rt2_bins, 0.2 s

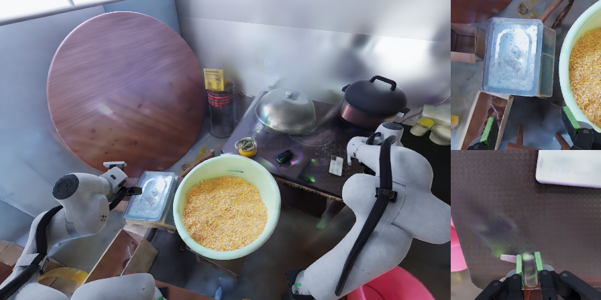R 416 -769 671, -6 -16 -99, 94 -34 0, 19. L 356 406 797, 45 -2 -89, 2 -100 3, 87. Camera -107 -1 1517, 69 -3 -73, -8 -100 -3

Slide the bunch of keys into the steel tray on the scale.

0 130 146 136 126 128 108 254 133 115 126 128 134 137 1
